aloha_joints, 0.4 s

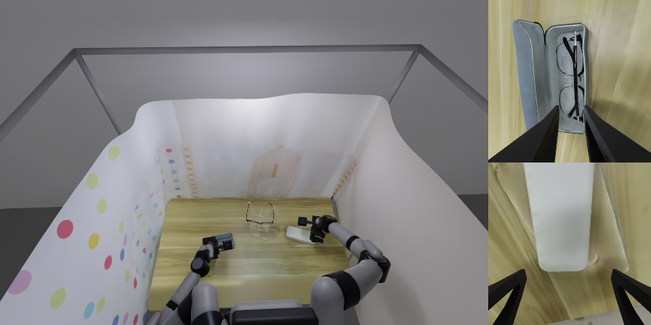R joints -45 52 -65 -77 4 28 -48, 442 -332 70, 3 3 -100, 95 -32 2, 89. L joints 25 54 -7 -141 -43 32 -58, 377 197 82, 38 -19 -90, -92 -14 -36, 26. Camera -49 69 1277, 64 -2 -77, -3 -100 1
[0.435, 0.947, -0.114, -2.467, -0.743, 0.560, -1.019, 0.29, -0.783, 0.901, -1.136, -1.348, 0.072, 0.491, -0.835, 0.99]

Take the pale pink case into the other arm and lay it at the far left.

[0.177, 0.874, -0.247, -2.397, -0.787, 0.700, -1.264, 1.00, -0.782, 0.893, -1.134, -1.337, 0.067, 0.479, -0.861, 1.00]
